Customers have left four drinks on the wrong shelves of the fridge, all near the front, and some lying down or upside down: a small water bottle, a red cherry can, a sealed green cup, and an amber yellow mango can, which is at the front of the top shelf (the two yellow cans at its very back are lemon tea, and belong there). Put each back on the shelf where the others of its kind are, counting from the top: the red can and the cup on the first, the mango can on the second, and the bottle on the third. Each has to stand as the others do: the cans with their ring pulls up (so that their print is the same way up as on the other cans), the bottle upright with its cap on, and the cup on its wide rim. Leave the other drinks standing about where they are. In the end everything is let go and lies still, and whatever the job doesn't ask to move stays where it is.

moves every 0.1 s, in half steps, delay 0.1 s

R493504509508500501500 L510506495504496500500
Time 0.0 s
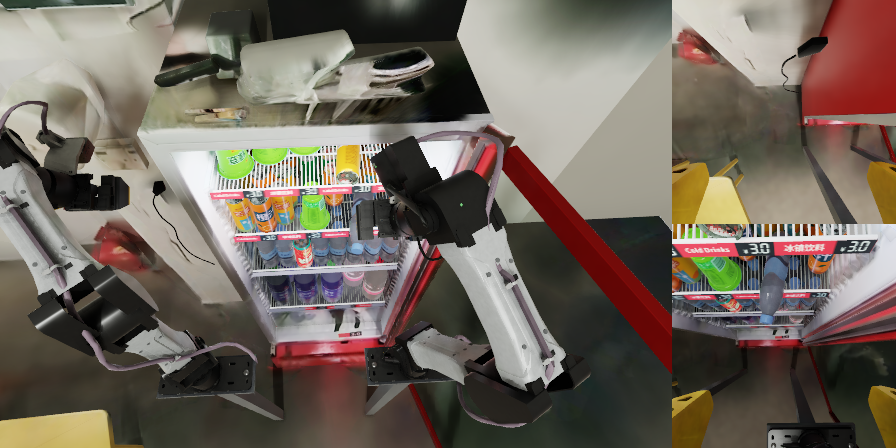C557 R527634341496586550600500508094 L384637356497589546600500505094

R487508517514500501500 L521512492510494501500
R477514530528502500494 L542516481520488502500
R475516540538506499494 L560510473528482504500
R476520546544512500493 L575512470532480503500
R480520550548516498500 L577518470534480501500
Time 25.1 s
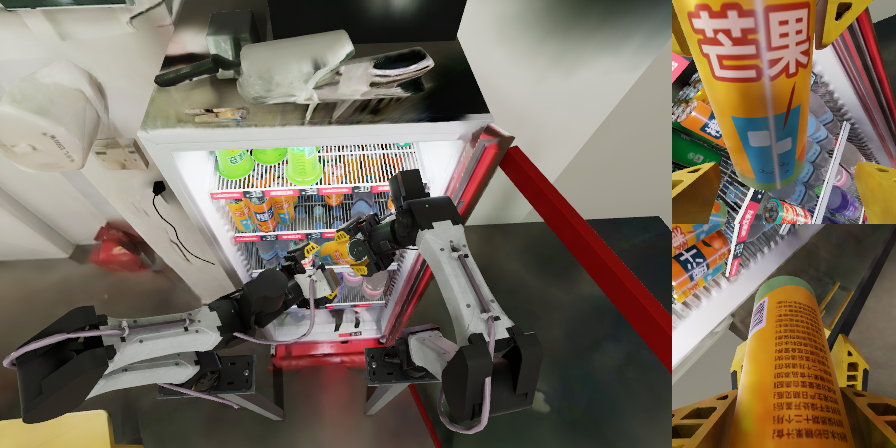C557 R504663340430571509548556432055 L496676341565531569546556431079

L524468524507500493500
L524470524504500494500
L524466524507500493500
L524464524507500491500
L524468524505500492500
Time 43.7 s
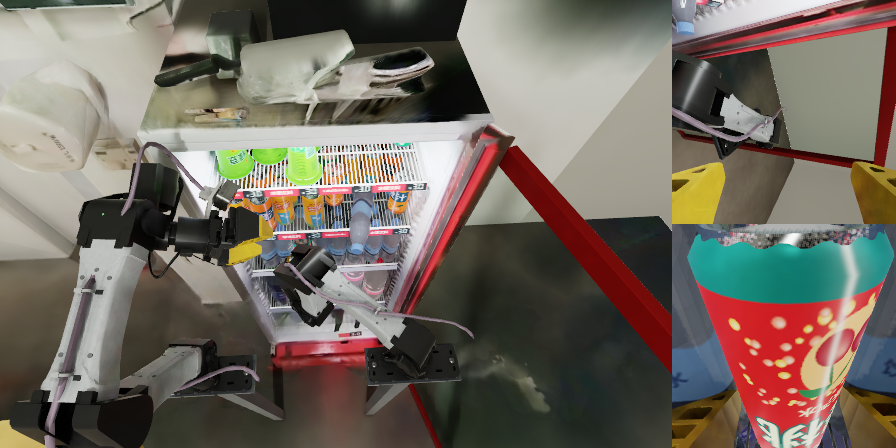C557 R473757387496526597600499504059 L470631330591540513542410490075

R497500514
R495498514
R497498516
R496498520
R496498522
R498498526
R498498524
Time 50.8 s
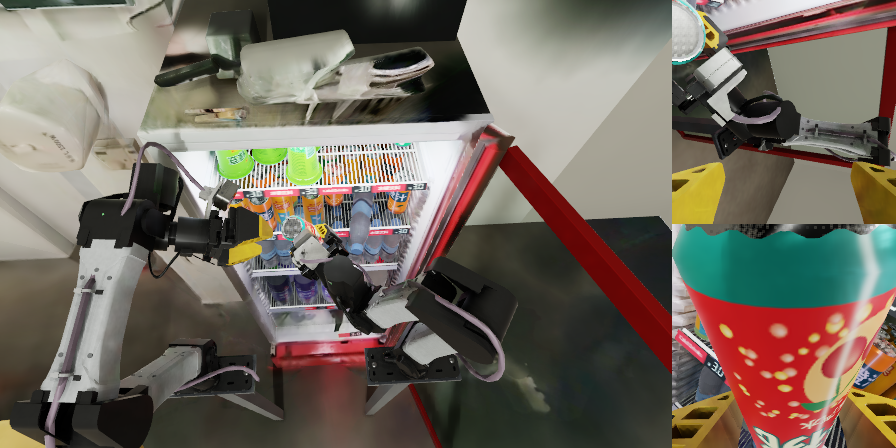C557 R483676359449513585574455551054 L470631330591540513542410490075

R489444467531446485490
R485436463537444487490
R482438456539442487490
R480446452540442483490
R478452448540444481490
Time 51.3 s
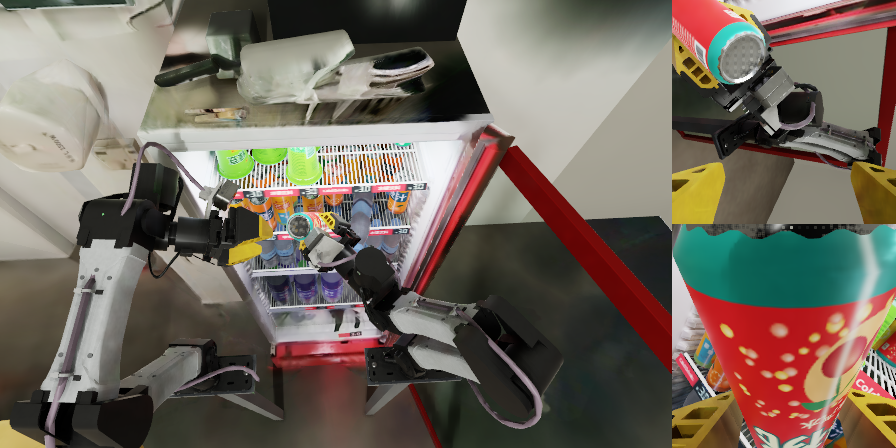C557 R487661356433497574561442553054 L470631330591540513542410490075

R479452444544446484490
R479456444542448483490 L502498494494502496500
R478460446540452483490 L507496489487502491500
R478460448540456483490 L510492481481504484500
R478458450540458483490 L514490475476504480500
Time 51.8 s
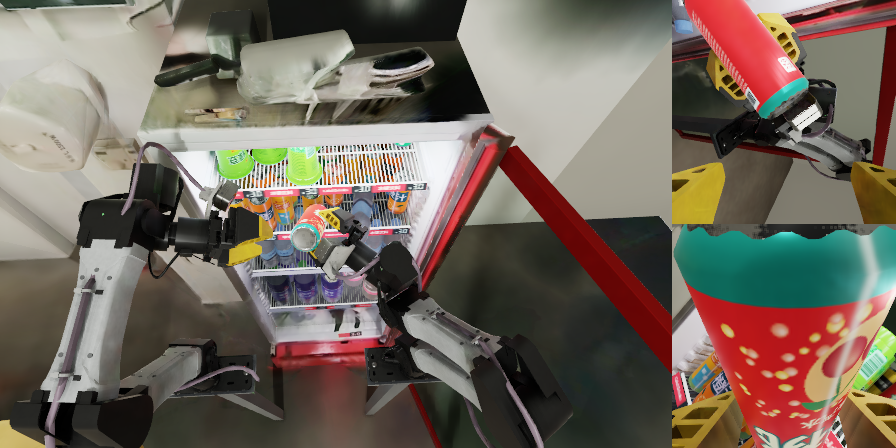C557 R488650350418485556547425548054 L470631329591540512541409491075

R480450450544458484490 L514488475474504480500
R480440448548458484490 L514486475474504480500
R482434448550460484490 L512486475477504482500
R482440450547464486490 L512488477479504484500
R483454460539468487490 L510488481481504486500
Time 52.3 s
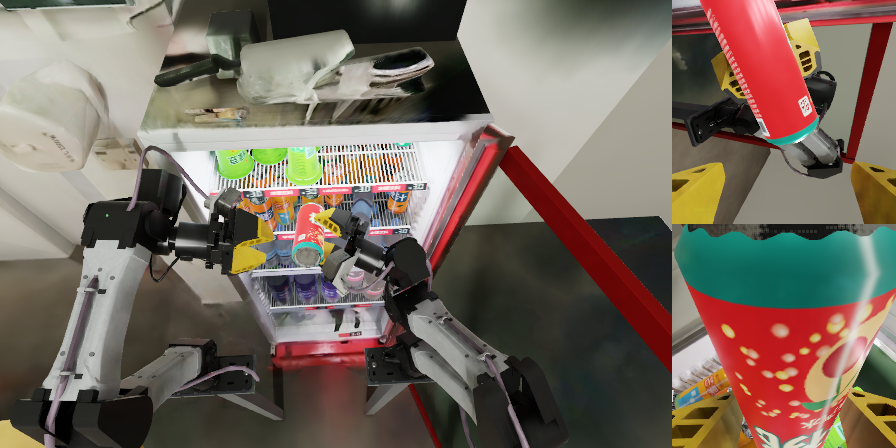C557 R488641341409479535533412534054 L472630326595532507532405501075

R485464469533474487490 L509490483483502489500
R488468475529478488490 L509492485485502489500
R490470481525482490490 L507492487485502489500
R489472485521484492490 L507492489487502491500
R491476489517486491490 L507494491487502491500
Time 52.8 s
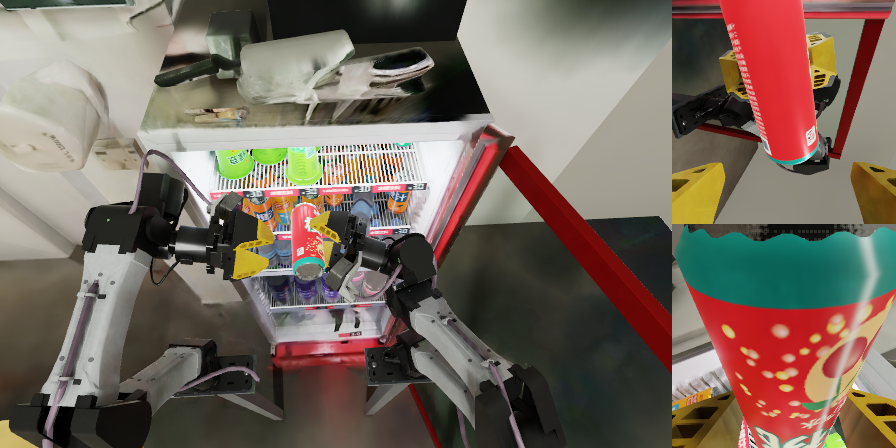C557 R487636336404478520526406521054 L473629324596528504527404507075

R491476491517486493490 L507494489485504491500
R493476491517486493490 L507492487485504489500
R493478493515488493490 L507492487487504489500
R492482499510492495490 L507494491489502491500
R494486503508494495490 L505494492491502493500
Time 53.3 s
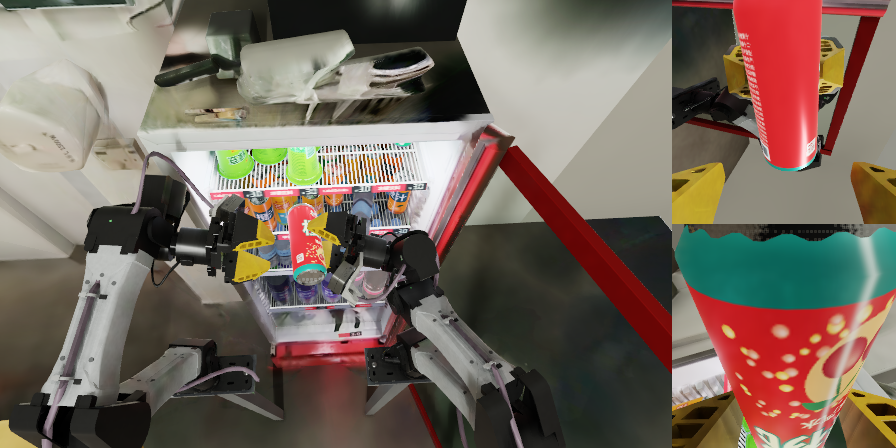C557 R486633333403479513523404514054 L474628322597524502524404511075

R494488505504494496490 L505494492490502495500
R494488505504494496490 L502496494492502495500
R493488507502496496490 L502496494492502495500
R493488509 L502498496494502498500
R495492508
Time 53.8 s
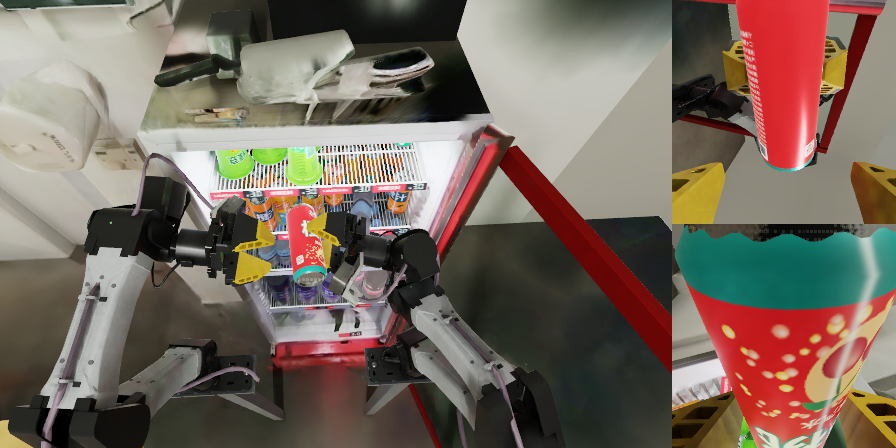C557 R486632332403479511522403512054 L474628321597523501522403512075

R496500506
R498506504
hold
hold
hold
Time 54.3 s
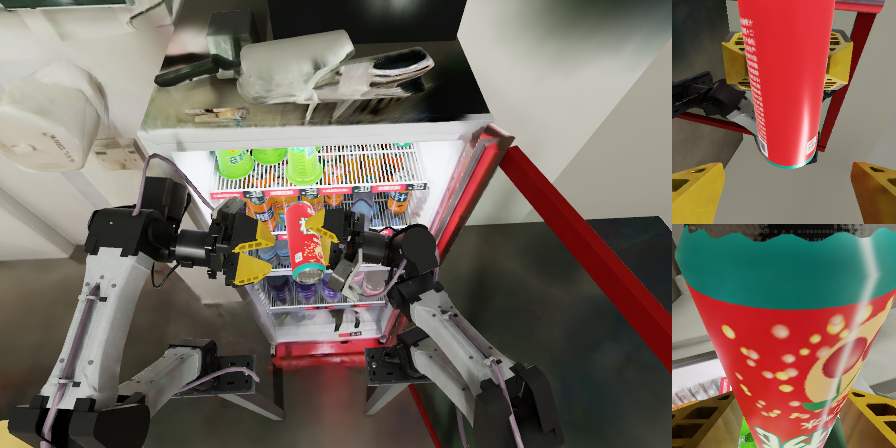C557 R485632333402480510521403512054 L474627321598522500522403513075

hold
hold
L504500500
L508502501
L518506506498498500506
L522508502492498499506
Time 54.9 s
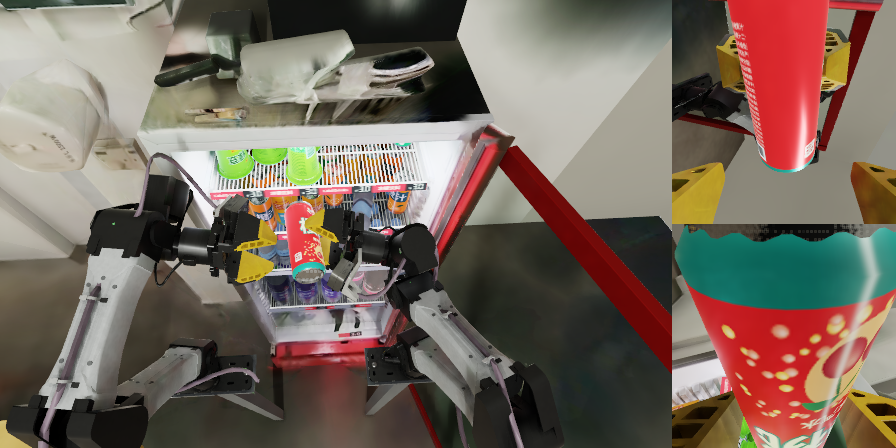C557 R485632333402481510521403512054 L476627322598521500521403509076

L524512498484496503500
L526518502478492504500
L523520508479490506500
L519518510477488506500
L517516513481488506500
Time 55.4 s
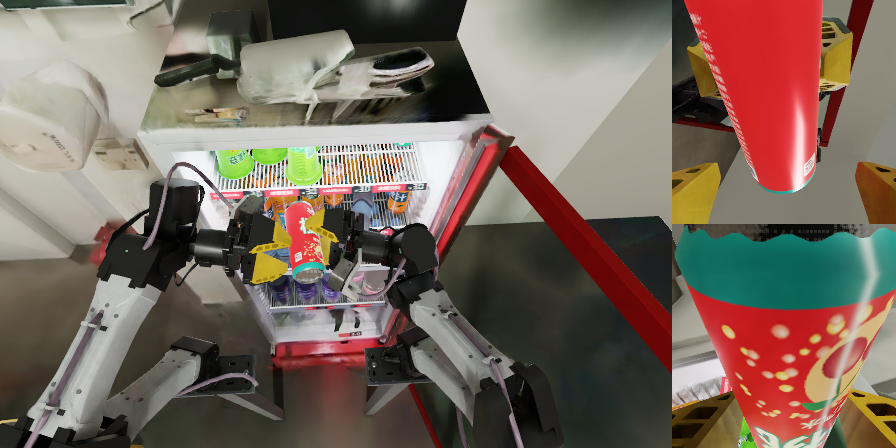C557 R485632333402481510521403512054 L482628321598519497519402507080

L517516515487490507500
L515514513492490505500
L513512515496490506500
L511512515496490506500
L511510515500490504500
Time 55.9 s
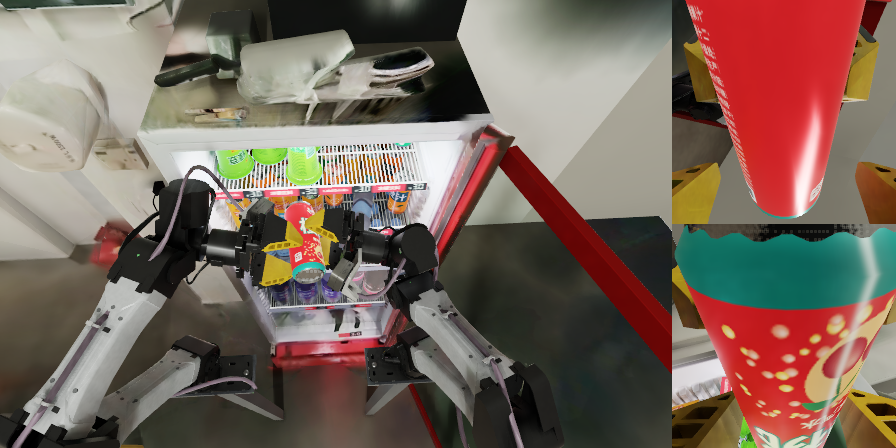C557 R485632333402481510521403512054 L485629321598520496520403514080

L511512517500490504500
L511512517500490504500
L513510517500490504500
L513510517502490502500
L509510517500490504500
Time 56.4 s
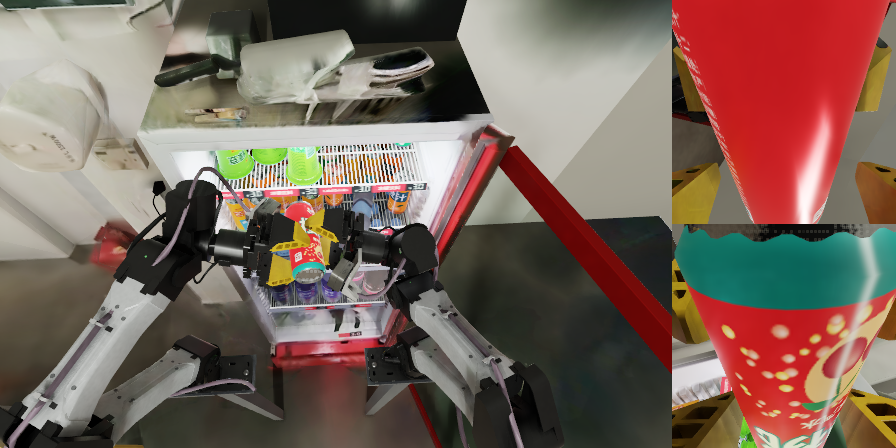C557 R485632333402481510521403512054 L488630322598520496521403514080

L503510516500490504500
L501506516502490502500
L499504514502490502500
L499506514502492502500
L499504512502492502500
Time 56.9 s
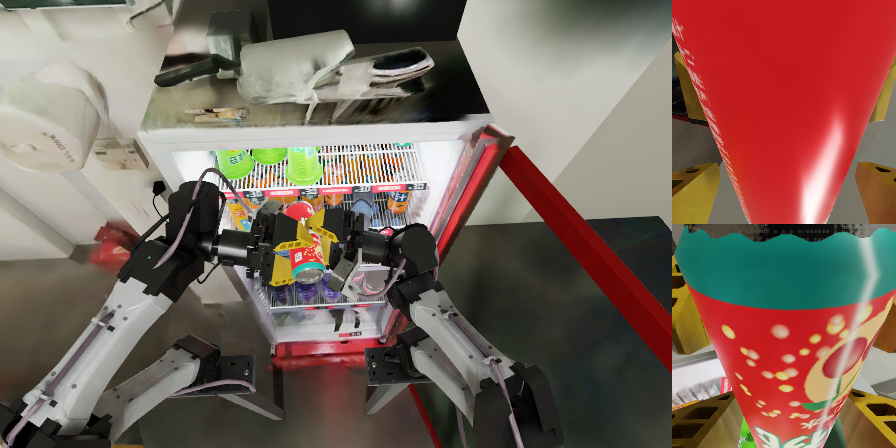C557 R485632333402481510521403512054 L489631322598521497521403515080

L499504510504494502500
L499502508
L500500504
hold
hold
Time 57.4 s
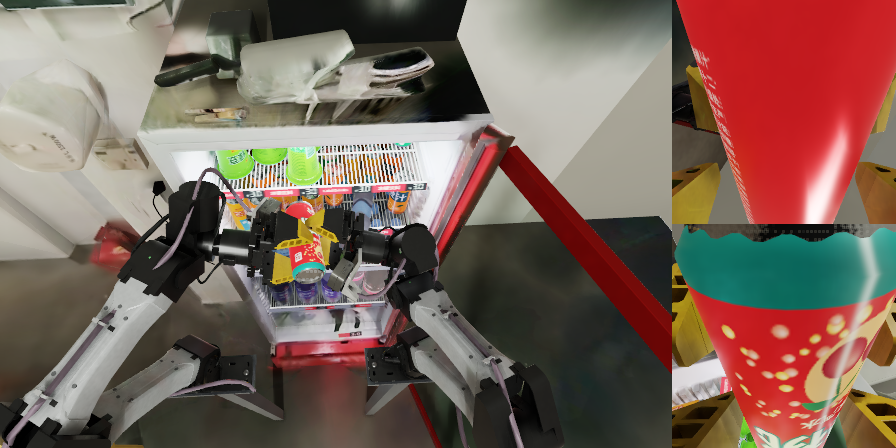C557 R485632333402481510521403512054 L489632324598522500522404515080

hold
hold
L500498498500500500460
L500498498500500500460
L500498498500500500476
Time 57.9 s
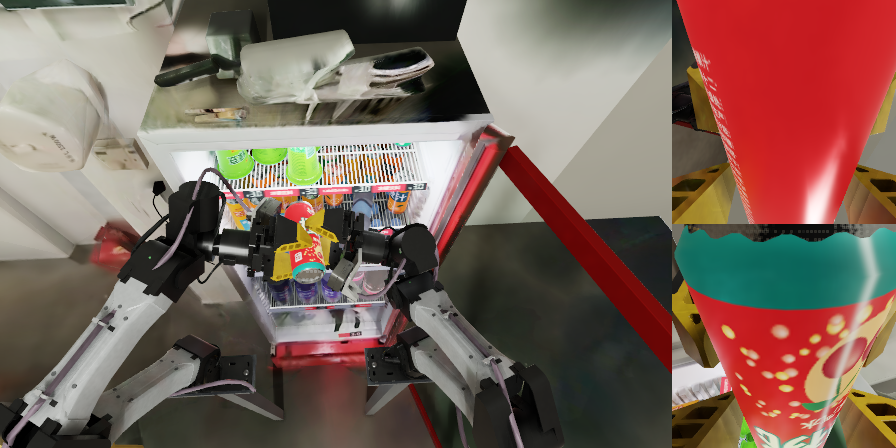C557 R485632333402481510520403512054 L489631324598522500522404515057

L498500498500500500481
L498500498500500500481
L498500498500500500481
L498500498
L500500498
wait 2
L498500500
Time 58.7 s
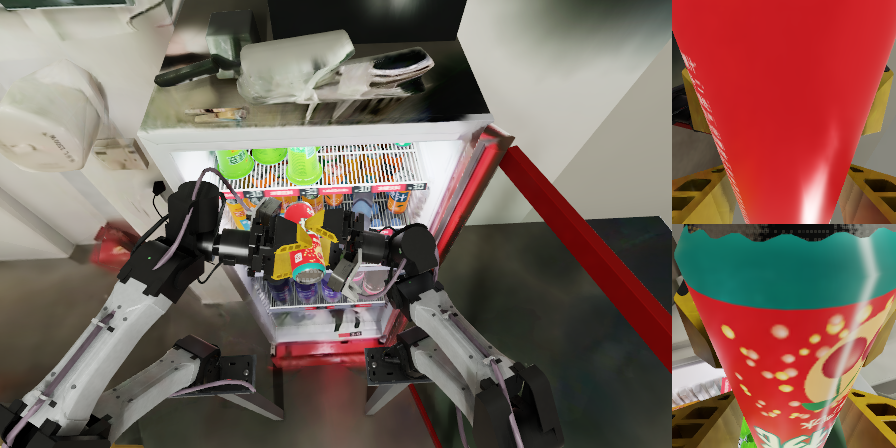C557 R485632333402481509520403512054 L489631324598522500522403514054

hold
R500498502500500500540
R500498502500500500540
R500504502498500500527
R498518498496496496500 L502488500
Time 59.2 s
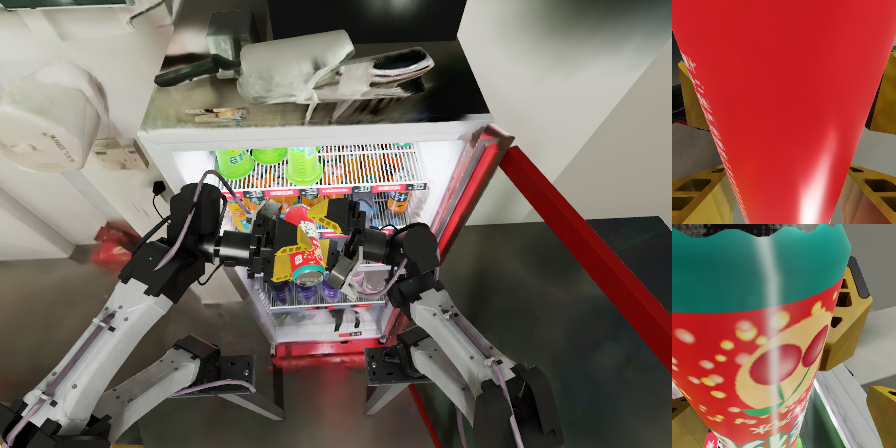C557 R486629334403479511523403510092 L489633324597523500523404517054

R496518496496496496500 L502488498
R496518496496496496500 L502488498
R496518496498496496500 L500488500
R517522493498496496500 L500490500
R537524489498496496500 L500490498
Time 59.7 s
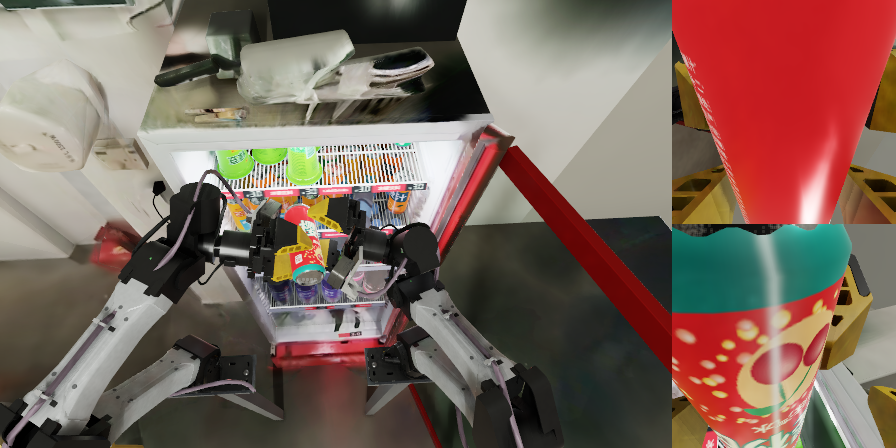C557 R486629334403478511523403510093 L489633324597523501523404516054

R549534488494496496500 L502490496
R548540482489492493500 L502492496
R537560485477492488500 L500492498
R527574492467492485500 L500494500
R517584493465496483500 L500494500
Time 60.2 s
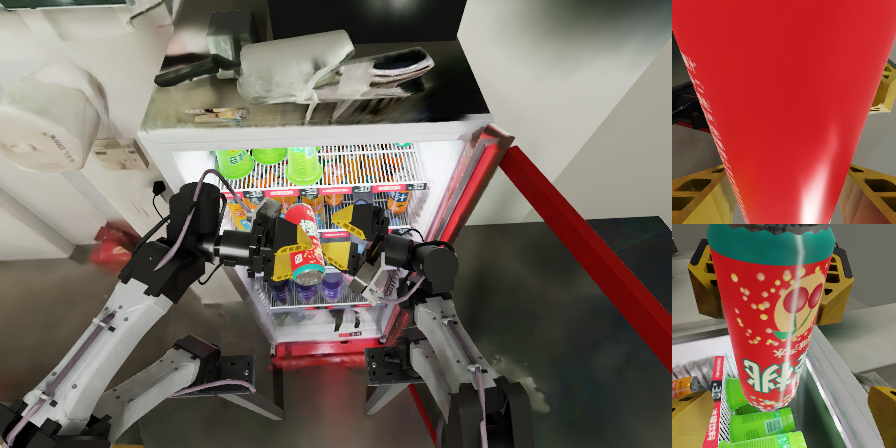C557 R496634334403480515521403507093 L489632324597522500522404515055

R512586495467498483500 L500494500
R510586495475502482500 L501496506506496502490
R508582497485504483500 L503498510514494505490
R504580496492506481500 L504504522523486510490
R502580498494506481500 L505510533533478515490
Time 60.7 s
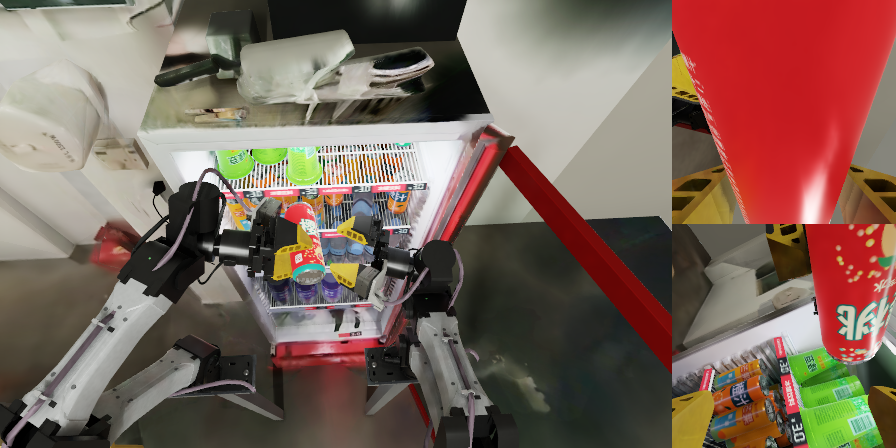C557 R499651335402496521512408538093 L489632324597523501522403512055

R502578502496508480495 L507512541540472519490
R501578508496512480495 L506510549546468520490
R497578510492514475500 L506508553548466520490
R495582512484516475500 L503510556550464522490
R491584511478518472500 L503514558548462524490
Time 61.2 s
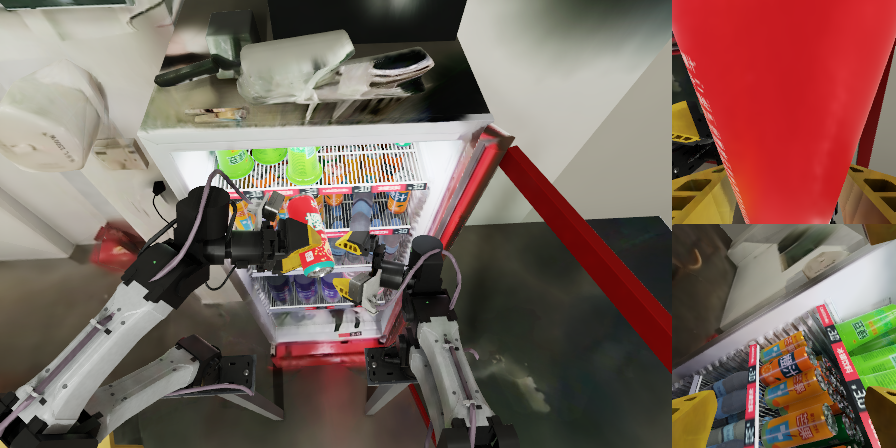C557 R499667336405513528504415552089 L492634328594530517532405493055

R491586513472520472500 L503516560550460524490
R489592511466524471495 L503520564548460526490
R489592511464528471495 L502530566546458528490
R487592509460534473500 L500538566540458527490
R487590509460540473500 L499544562536460529490
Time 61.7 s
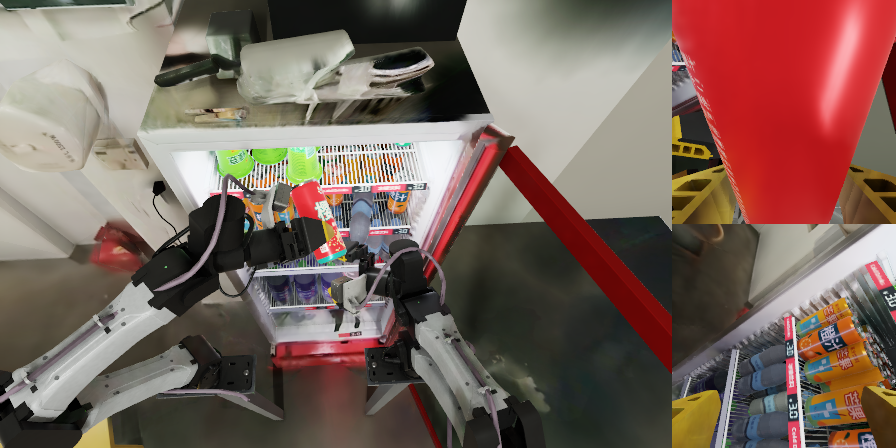C557 R496681336412534533496425566085 L497632335587529540543415469055

R485584509462546475500 L497548560534458531490
R485582509464552477500 L499548560535456531490
R485576507468556479495 L499548562539456533490
R488574505470562479495 L497550564539454535490
R490564499477566484500 L495552564539452537490
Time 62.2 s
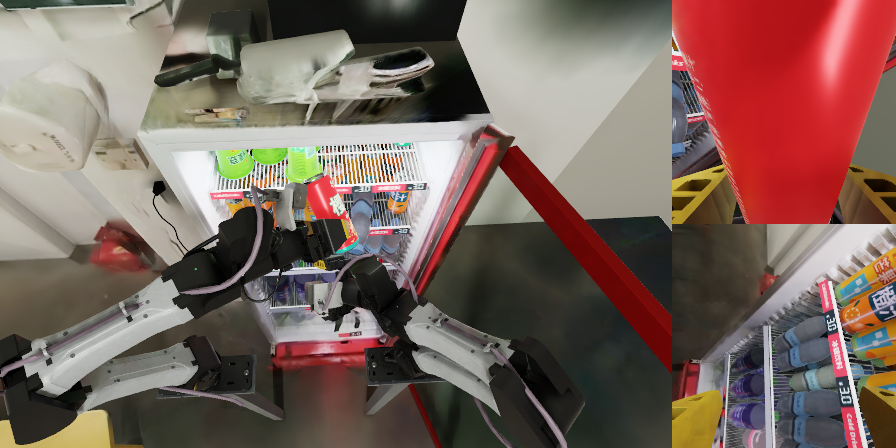C557 R488694334426554540500441581082 L502634341576527559557430457055

R490550499483570489500 L495550562539450537490
R490534497492574499500 L491546559537450539490
R484514501501576508500 L487546557537450541490
R484500497508574521500 L482540551531452537490
R485496493512570529500 L478536544527456534490
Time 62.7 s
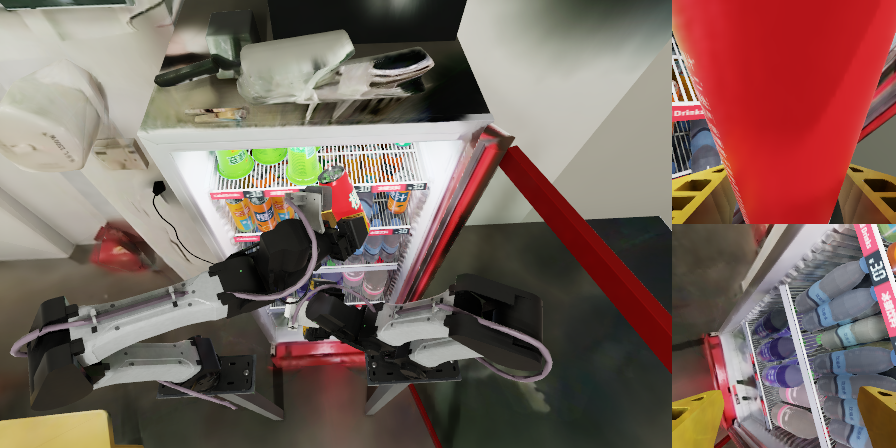C557 R483708327448567553520449584081 L508638350560520578575452455055

R489494489515564539500 L478532542525456532490
R487492485518558544500 L480528542525456532490
R491492487518550546500 L484524543525454534490
R489490487520542546500 L486516541525454534490
R491488489519534542500 L487502539524456530490
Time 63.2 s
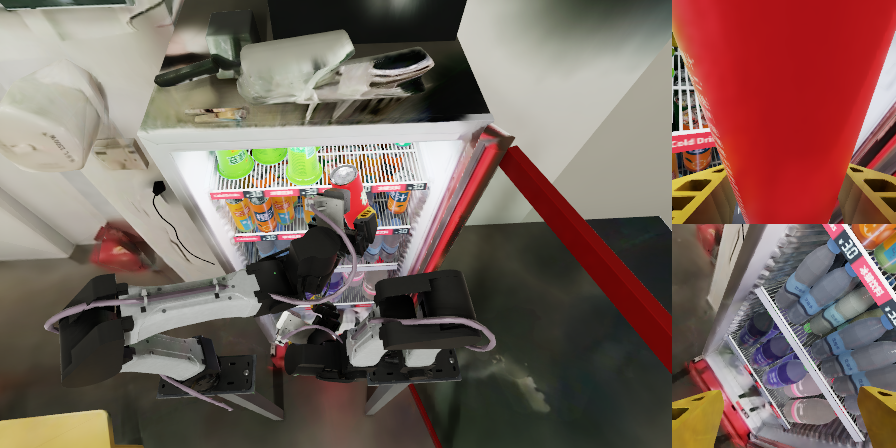C557 R480711321457553573551448569081 L511643357542515590589473463055

R491490489517528538500 L485488535524458526490
R491488493515522535500 L482484529520460522490
R491490491513518533500 L482488525516464519490
R493492491514514527500 L482494521512466519490
R491494491514512525500 L482496519511468517490
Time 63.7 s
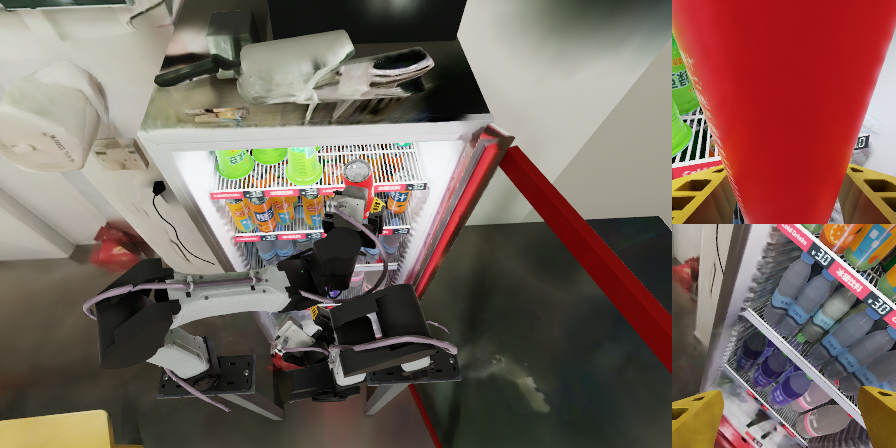C557 R478712318458539582569455557081 L513642363526506596596489474055

R491496491514512523500 L485496515511470515490
R493498491512510521500 L487496515509470515490
R493496491512510521500 L487498513507472515490
R493496491512508521500 L487498511507472513490
R495494494509506517500 L485500507505478508490
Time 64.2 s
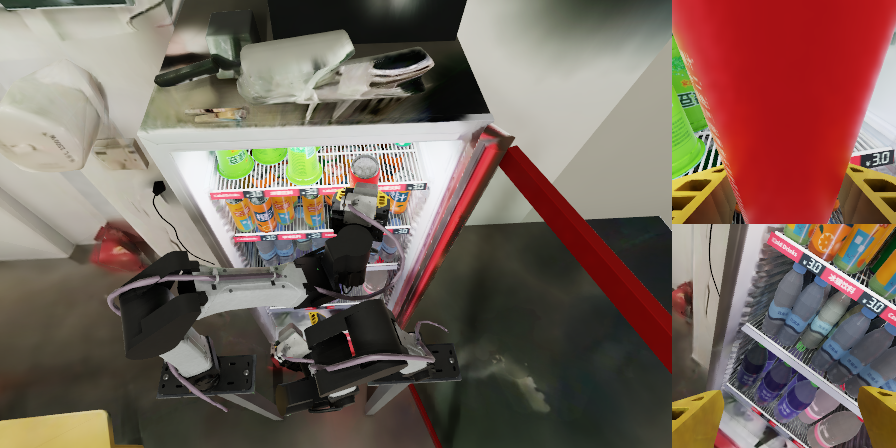C557 R476713317459529586577460550081 L514641366516501599599498484055

R500494496507504511500 L484502503501482508490
R500492498505504506500 L482504500499484506490
R500494496506502504500 L484502501500486502490
R498494496506500502500 L486504499500488502490
R500496496 L486506499500488500490
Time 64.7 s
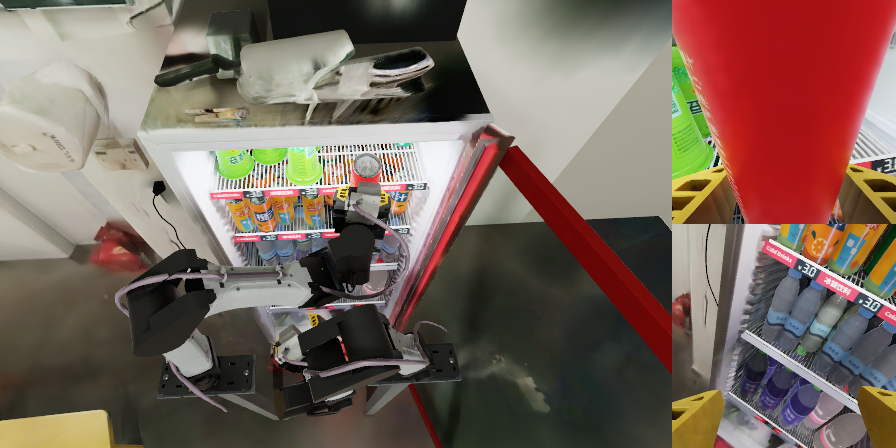C557 R476713316459526588580463548081 L514640366512499599599502488055

L488504499498490500490
L492504499498492500490
L496502500
hold
hold
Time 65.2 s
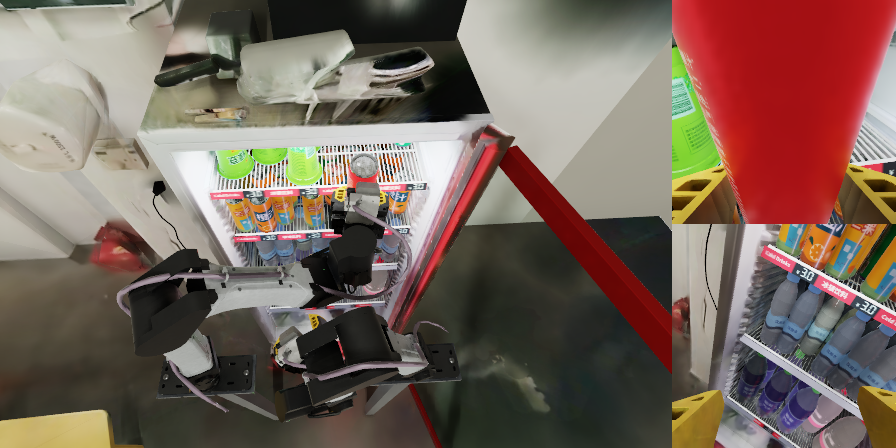C557 R476712316459523588580462547081 L512640366506499600600503494055

hold
hold
hold
hold
hold
